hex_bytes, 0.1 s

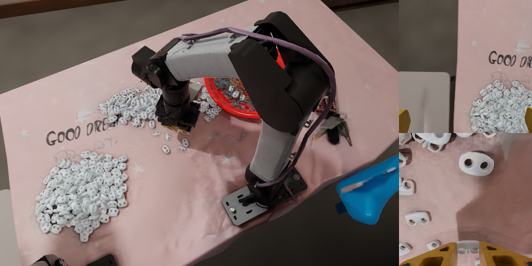R -48 670 371, 2 100 -3, 95 -3 -30, 16. L -422 394 239, -21 87 44, 90 -1 44, 94. Camera 699, 0 88 47, 100 0 0

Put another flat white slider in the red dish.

8037FE7FA800800800E97800800800800800800000
